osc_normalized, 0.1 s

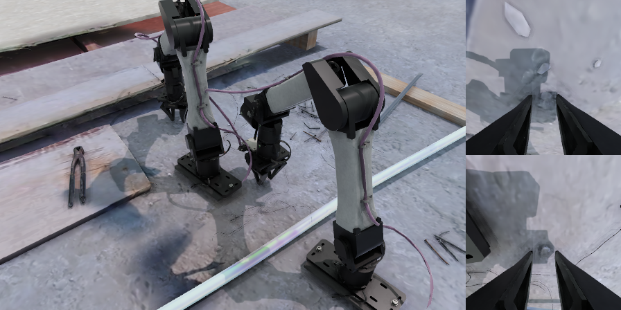R 96 104 22, 1 3 -100, 99 -17 0, 32. L 113 502 18, 2 3 -100, 50 -87 -2, 34. Camera -478 -351 713, 54 54 -64, 71 -71 0

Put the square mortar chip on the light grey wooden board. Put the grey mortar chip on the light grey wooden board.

[0.000, 0.000, 0.000, 0.000, 0.000, 0.000, 0.26, -0.002, -0.004, -0.004, -0.008, 0.001, -0.014, 0.24]
